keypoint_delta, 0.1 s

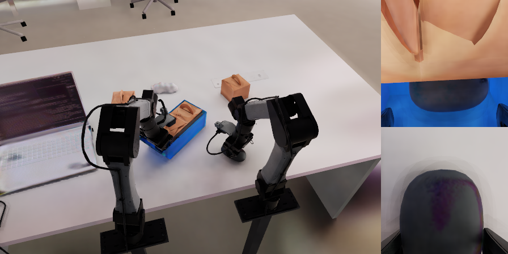R 168 914 741, -13 99 10, 64 0 77, 65. L -128 879 749, 17 97 19, 78 -2 -62, 81. Camera 938, 0 73 69, 100 1 0

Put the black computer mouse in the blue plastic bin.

R491475500506500506494500492 L500457500497499505504499499
